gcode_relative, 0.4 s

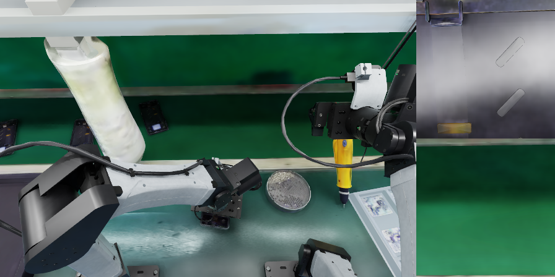R 271 -273 305, 83 1 -56, 0 -100 -1, 98. L 180 -20 39, 28 -5 -96, -20 -98 0, 80. Camera -84 13 677, 62 -2 -79, -3 -100 0

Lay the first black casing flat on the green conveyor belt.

T2 G91 G1 X92.2 Y-16.3 Z21.7 A-0.1 B0.0 C-0.1 S59.2
